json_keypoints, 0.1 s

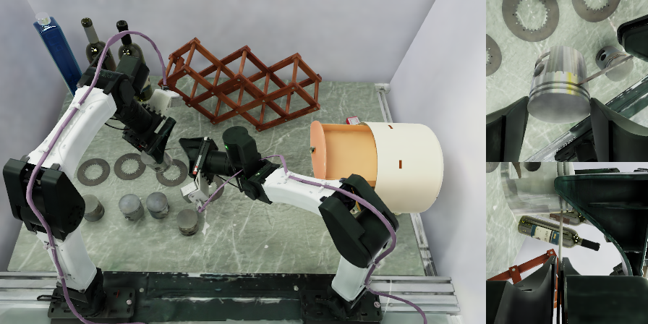R 345 98 205, 28 92 -27, -6 29 95, 2. L 333 177 189, 10 -34 -93, -60 -77 22, 59. Camera -150 -23 944, 52 -3 -85, 0 -100 4
{"right": {"points": [311.4, -13.3, 237.1, 345.2, 94.3, 194.6, 343.9, 100.8, 215.8]}, "left": {"points": [320.8, 217.5, 301.2, 309.4, 146.1, 197.6, 356.7, 207.0, 180.5]}}

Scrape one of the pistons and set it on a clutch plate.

{"right": {"points": [311.6, -13.3, 237.2, 345.5, 94.5, 195.6, 344.3, 100.4, 214.7]}, "left": {"points": [327.7, 217.7, 293.5, 331.7, 157.4, 188.1, 342.6, 191.5, 175.8]}}
